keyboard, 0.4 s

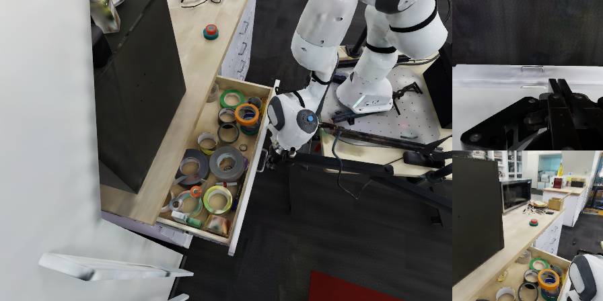R 173 923 413, -17 98 5, -28 0 -96, 0. Camera 798, 0 89 45, 100 0 0

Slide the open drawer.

> a45 w13
